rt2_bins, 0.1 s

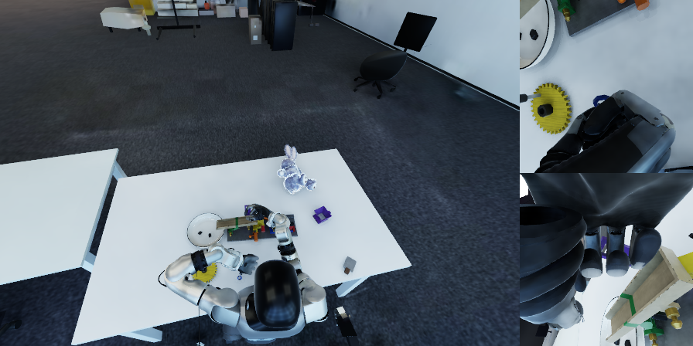R 358 76 174, -27 94 -18, -96 -26 11, 16, tips 7 -82 133, 7 -110 131, 13 -77 86, 27 -80 86, 39 -82 70. L 183 92 93, 34 30 -89, -22 -90 -39, 14, tips 10 80 131, 5 106 131, 10 78 86, 25 81 82, 38 84 71. Camera -129 50 1011, 66 -4 -75, -4 -100 2

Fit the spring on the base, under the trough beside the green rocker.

0 128 128 128 130 129 128 197 128 128 128 128 128 128 128 128 128 128 128 128 128 128 128 139 130 126 146 112 113 255 128 128 128 128 128 128 128 128 128 128 128 128 128 128 128
